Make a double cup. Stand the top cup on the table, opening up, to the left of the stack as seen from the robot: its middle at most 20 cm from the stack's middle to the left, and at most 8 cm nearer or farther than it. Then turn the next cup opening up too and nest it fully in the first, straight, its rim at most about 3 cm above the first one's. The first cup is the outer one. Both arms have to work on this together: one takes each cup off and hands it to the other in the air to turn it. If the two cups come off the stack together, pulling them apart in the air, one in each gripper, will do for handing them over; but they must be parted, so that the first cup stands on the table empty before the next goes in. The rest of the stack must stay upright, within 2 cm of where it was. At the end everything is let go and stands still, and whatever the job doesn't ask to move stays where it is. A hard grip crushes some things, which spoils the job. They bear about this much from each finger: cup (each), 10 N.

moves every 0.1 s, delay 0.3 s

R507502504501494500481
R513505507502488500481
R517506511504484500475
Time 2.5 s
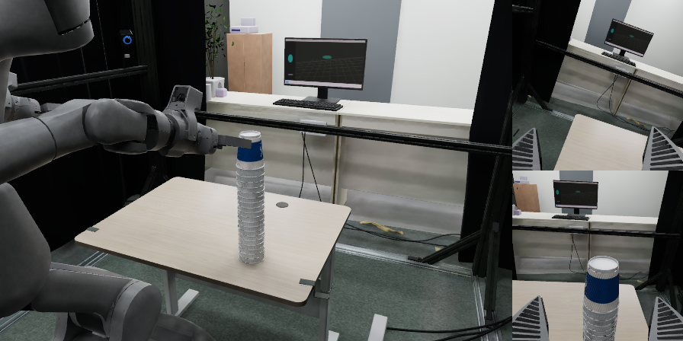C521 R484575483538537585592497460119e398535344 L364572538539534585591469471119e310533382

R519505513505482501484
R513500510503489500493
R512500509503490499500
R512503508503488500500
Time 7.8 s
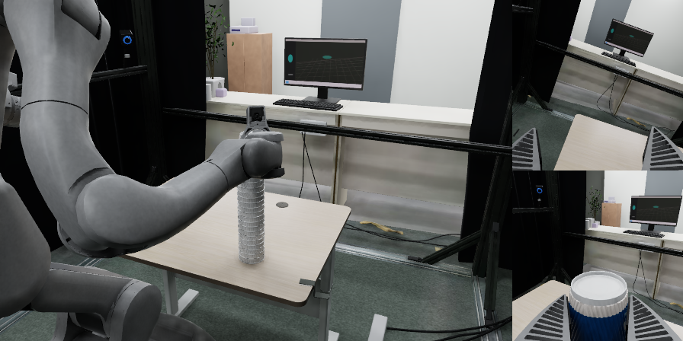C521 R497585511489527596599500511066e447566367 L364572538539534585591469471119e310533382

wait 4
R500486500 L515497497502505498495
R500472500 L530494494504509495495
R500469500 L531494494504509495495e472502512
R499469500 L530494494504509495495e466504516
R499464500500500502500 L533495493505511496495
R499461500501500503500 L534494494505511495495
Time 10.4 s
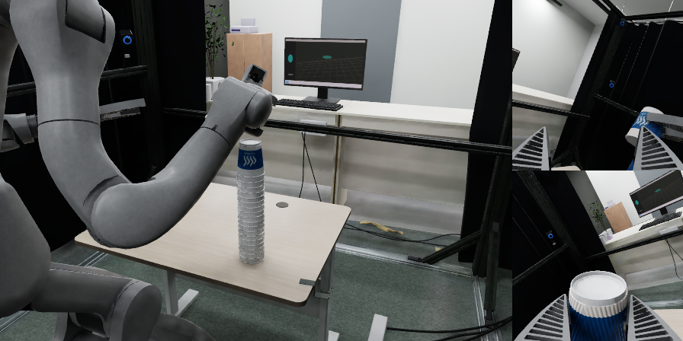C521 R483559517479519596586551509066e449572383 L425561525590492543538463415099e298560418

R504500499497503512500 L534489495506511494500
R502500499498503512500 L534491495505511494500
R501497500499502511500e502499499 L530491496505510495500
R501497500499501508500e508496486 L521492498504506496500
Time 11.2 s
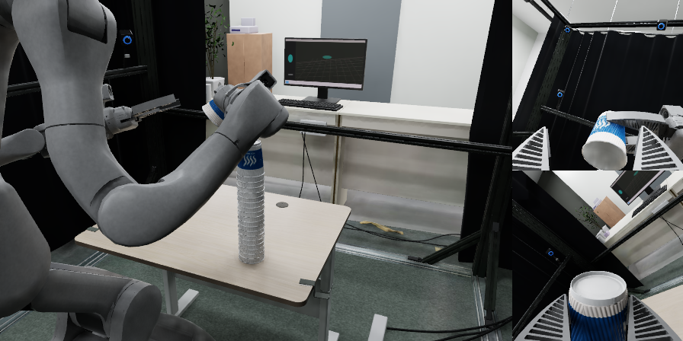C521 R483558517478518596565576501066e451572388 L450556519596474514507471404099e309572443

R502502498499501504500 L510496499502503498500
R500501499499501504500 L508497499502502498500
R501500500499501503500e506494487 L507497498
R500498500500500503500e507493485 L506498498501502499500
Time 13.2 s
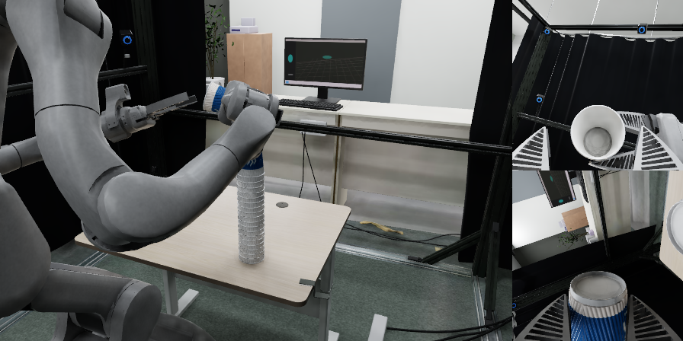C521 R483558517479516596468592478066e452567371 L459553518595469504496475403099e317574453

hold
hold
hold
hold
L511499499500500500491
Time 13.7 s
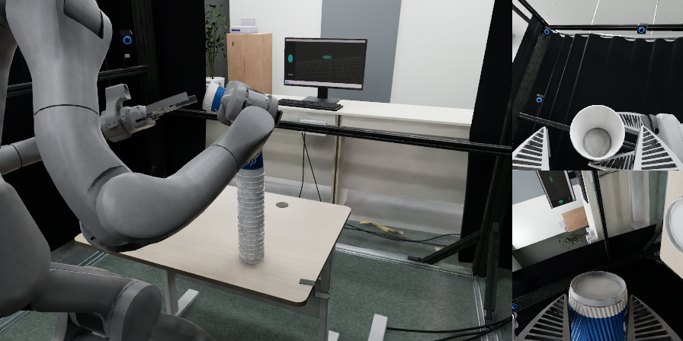C521 R482558517479516597467592478066e452567371 L459553517595469504496475403099e317574453

L520499498500500500491
L520500501
L511500503
L509500502
L511501501
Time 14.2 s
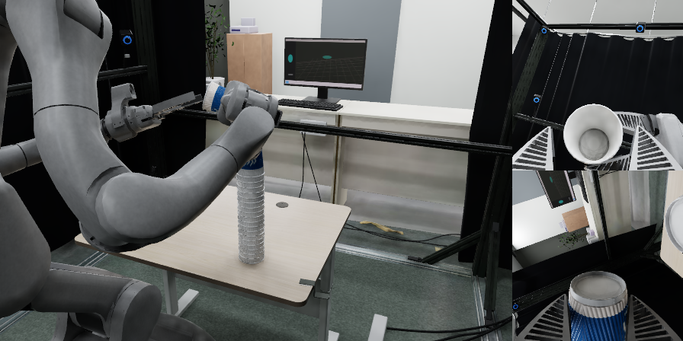C521 R482558517479516597467592478066e452567371 L464552516595469503495476403089e320574454

L511501501
L508501502
L506502502
L506502502
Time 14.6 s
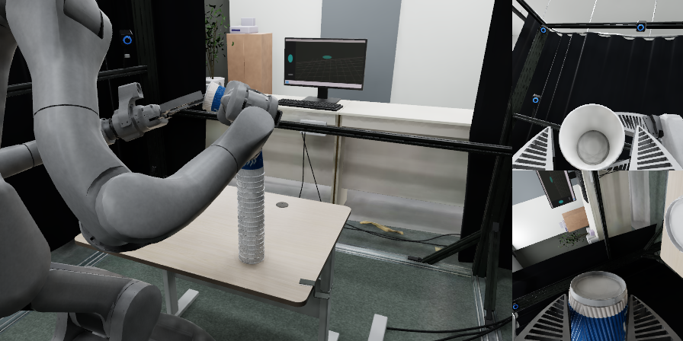C521 R482558517479516597467592478066e452567371 L469552516595469503495476403089e323575455

L506502502
L506501502
L506502502
L503502502
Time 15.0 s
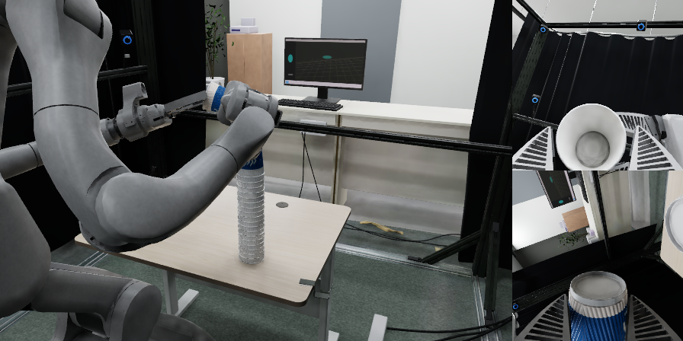C521 R482558517479516597467592478066e452567371 L471552515595469503495476403089e325575456

L501502503
L500502502
L500502502
L500503502
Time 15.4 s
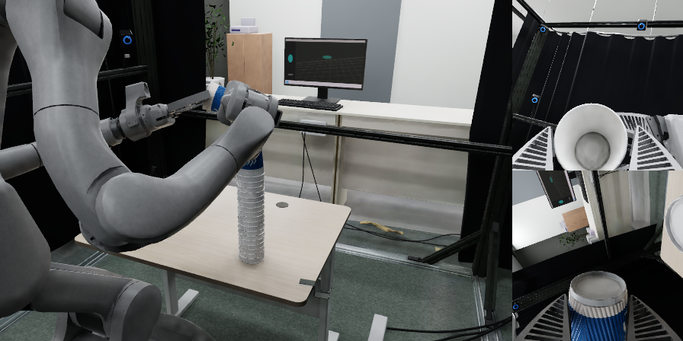C521 R483558517479515597467592478066e452567371 L473552516595469503496476403089e326575456

L500503502
L500502501
hold
hold
hold
L500501500500500500491
L500501500500500500491
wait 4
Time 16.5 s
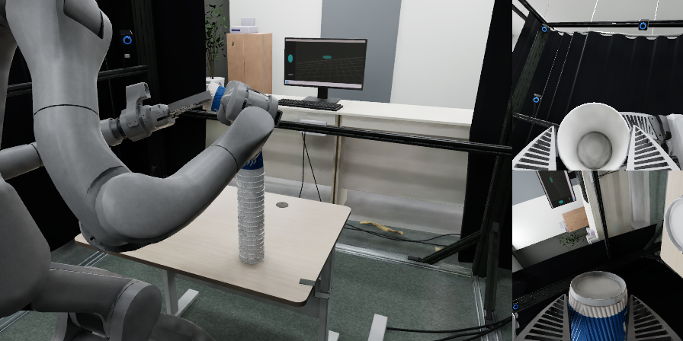C521 R483558517479516597467592478066e452567371 L473552516595469504496476403081e326575456

hold
hold
hold
hold
L500500500500501500506
L500500500500501500506
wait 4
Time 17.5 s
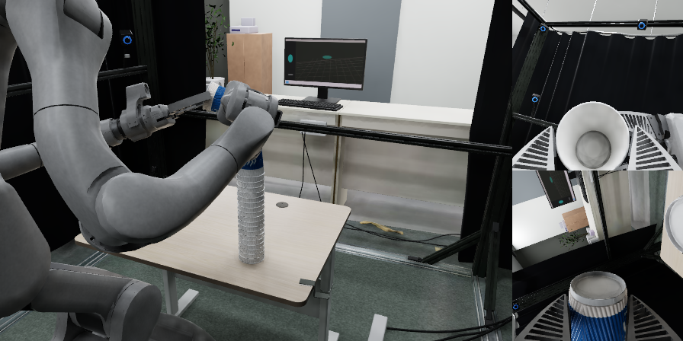C521 R483558517479516597467592478066e452567371 L473552516595469503495476403086e327575456

L500499501500500500493
L500500501500500500493
hold
hold
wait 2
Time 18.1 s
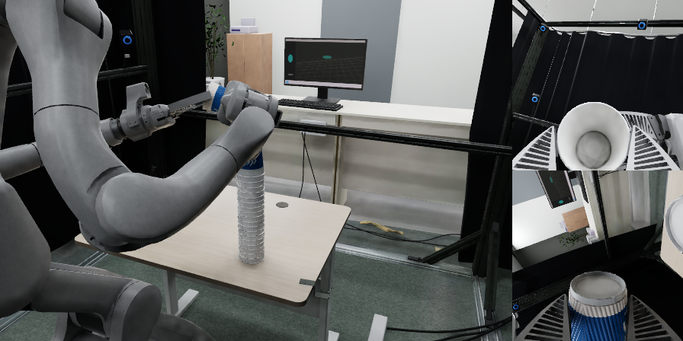C521 R483558517479515597467592478066e452567371 L473552516595469503495476403082e327575457

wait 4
R501500499500500500518
R501500498500500500518
R503498485500499494510 L486495502500499502500
R507495472501498489500 L472491504500499505500
R504498478501498491500 L477495501500499504500
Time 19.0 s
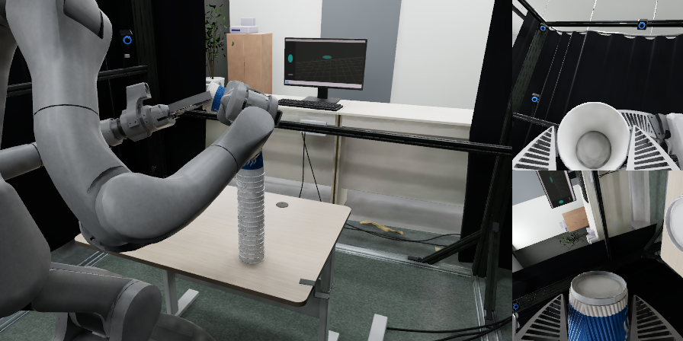C521 R482557517479515597466592478077e452567371 L473552516595469503495476403082e326575457

R504500476500498490500 L485505502500499508500
R508499468501498486500 L486510507500498514500
R505501474501498488500 L489508506500498512500
R505508483501498487500e502494491 L496514504500498513500
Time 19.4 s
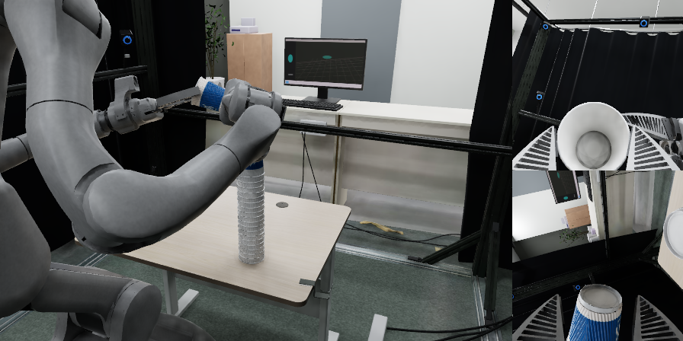C521 R484555509479516596478595479081e452564366 L465550518597474504498476403082e319574455

R507511487501497483500e504498498 L499522508501497517500
R506514491501496481500 L500523511501497519500
R506512495502496481500 L501523511501497519500
R507510497503497481500 L501528510501497519500
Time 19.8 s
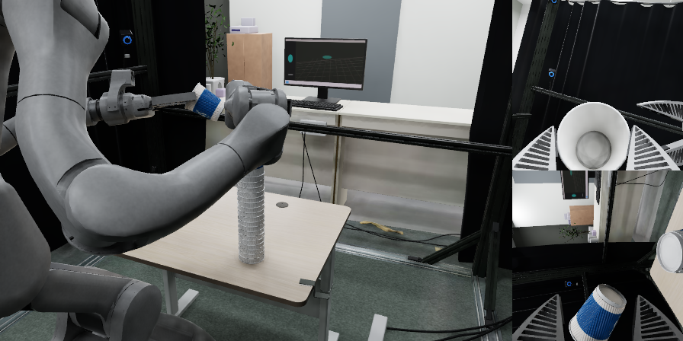C521 R486556500479518596498598481081e451562363 L462555520599493507506476403082e314572457

R507510498503497481500 L502532509501498519500
R504504499502498490500e502501502 L501519506501499511500
R503503499502498492500e503497495 L501519505502498509500
R505511497501498488500 L501531505501498511500
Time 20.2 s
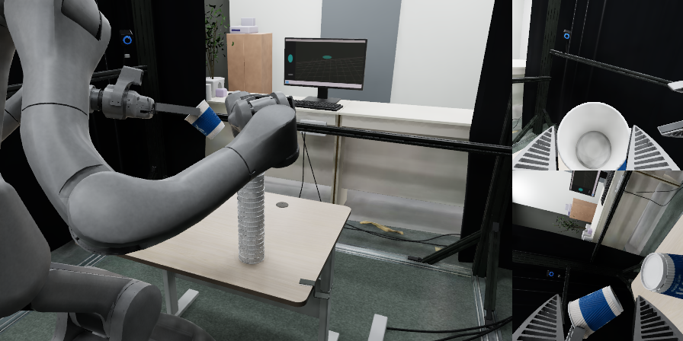C521 R489562497480522595526595483081e451565367 L462567525597520511516479404081e314571466

R504508497501498487500 L501533505500498512500
R504505499502498488500e499499498 L500535506501498511500
R504505499502498488500e500495490 L501535505501498510500
R504508497501498488500 L500538505500498510500
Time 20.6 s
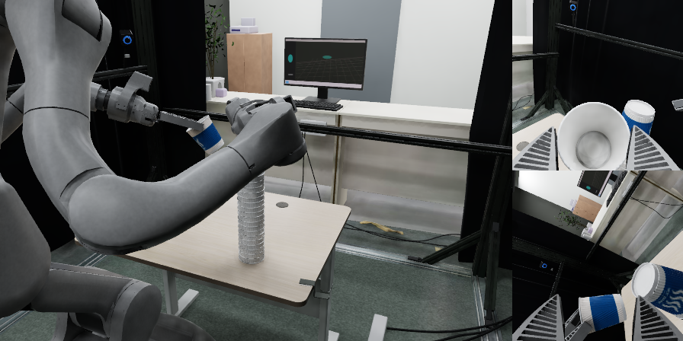C521 R490565496480523595541590487081e451566369 L462578526593535514521483404081e316570472

R502505498501499492500 L500522503500499506500
R503504499501499492500e501491484 L500522503501499505500
R505506498501498489500e503487477 L501532503501499507500
R503510497501498487500 L501537503500498508500
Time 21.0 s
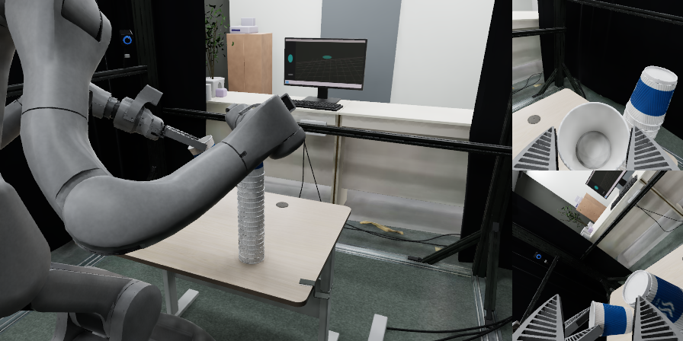C521 R491568496481524595556582490081e451566368 L463591528587547516525486404081e319570476

R501506498500499493500 L500521503501499505500
R502505498501499493500e500493489 L500522501501499505500
R504507498501498489500e500491486 L500531503501498508500
R503509497501497487500 L501536503500498509500
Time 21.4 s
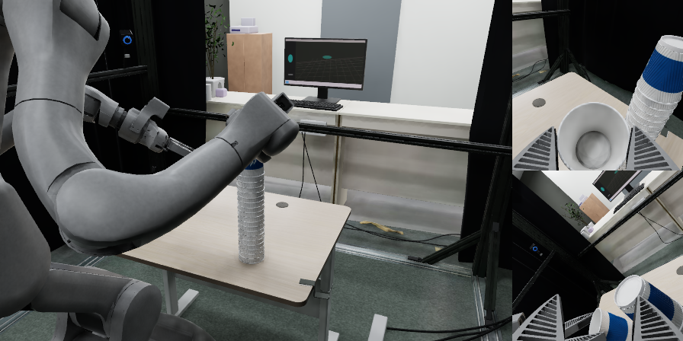C521 R492570495482525595567574493082e450563363 L463603529582554517527488405081e321569477

R501505499501498493500 L502520503500499505500
R502505499501499493500 L501521503500499505500
R504508498501498489500 L501531502501499507500
R503509497501498487500 L501537502501499508500
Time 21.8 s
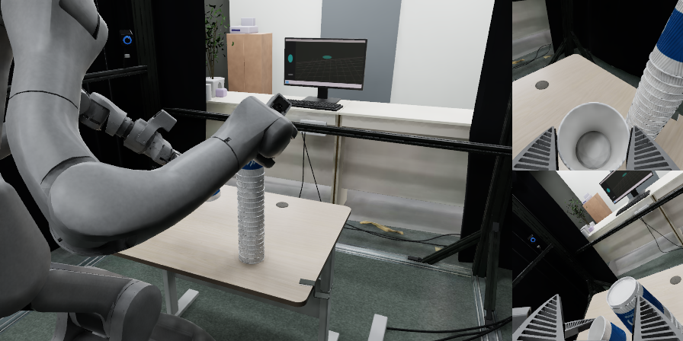C521 R494572495483525595576564496082e449560359 L463615529576562519530491405081e325569479

R502506498501499492500 L501520502500499505500
R502505499501499492500 L502519503500499505500
R504508498501498489500 L502530503501499507500
R503508497501498488500 L502536502501499508500
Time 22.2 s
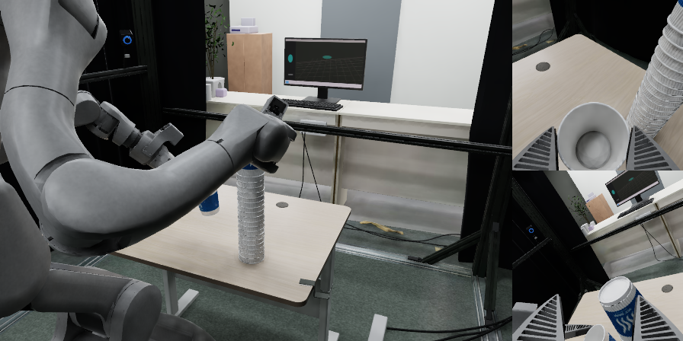C521 R495575494484526595585553499082e448559356 L463626530570568519532494405081e329569480

R502506498500499493500 L502519502501499504500
R502506498501498492500 L503519503501499504500
R504509498502497487500 L502529503501499507500
R504509498501498487500 L503529502500499507500
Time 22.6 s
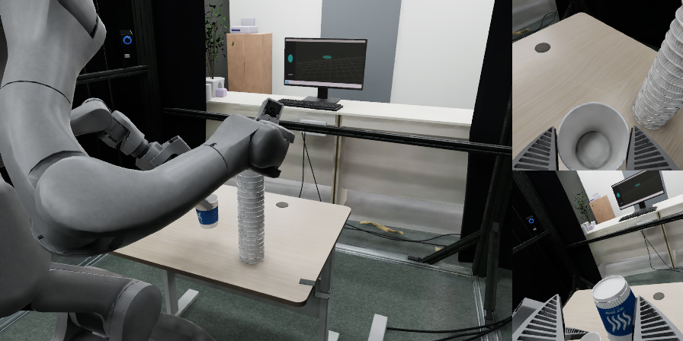C521 R496577494486527595591541502082e446558354 L463638530564574520533497406081e334569482

R504510497501498486500 L503519503501499503500
R505513496502497483500 L503514502
R506514496503496481500 L502511500
R506514496503496481500 L501509498
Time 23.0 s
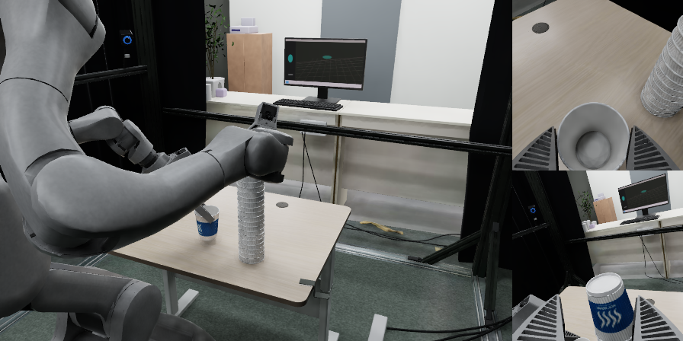C521 R497580493487527595596526506082e445557353 L463649531557579521535500406081e339568483

R504508497501498489500 L501504499500500500517
R501503499 L500501499500500500517
L498489498501500500510
L497480497
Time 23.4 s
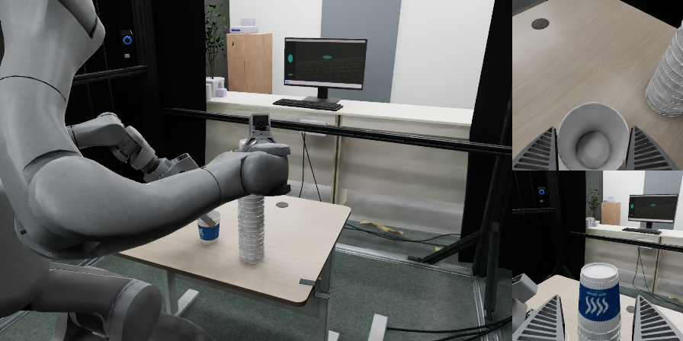C521 R499585492489527596599501511082e443557353 L463652532557579522535501406085e340568482

L495482498
L495486500
L495488500
L496489499
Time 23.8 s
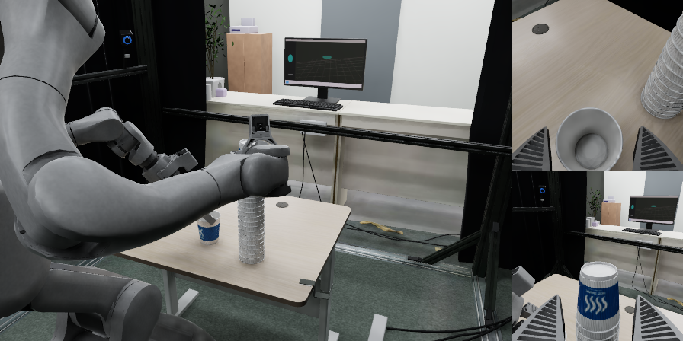C521 R499585492489527596599500511082e443557352 L463647531557579522535501406097e340568482

L496491499
L497493499
L497495500
L498495500
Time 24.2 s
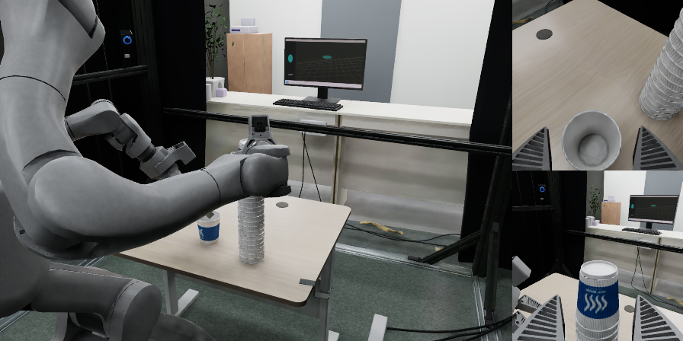C521 R499586492489527596599500511082e443557352 L462642530557579522535501406097e339568482

L498495500
L498494499
L498495500
L498498500e498498505
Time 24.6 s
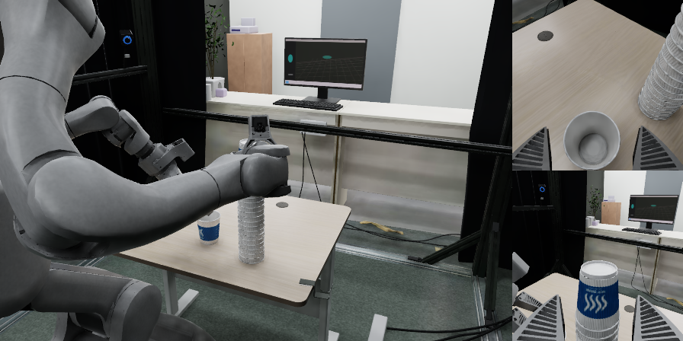C521 R499586492490527596599500511082e443557352 L461640530557579522535501406097e338568482

Le498498504
L499499502
hold
hold
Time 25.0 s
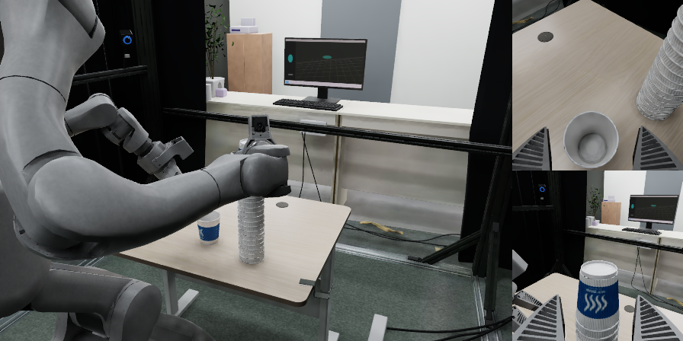C521 R499586492490527596599500511082e443557352 L461639530557579522535501406097e338568483

hold
hold
hold
hold
R499503514500500500491
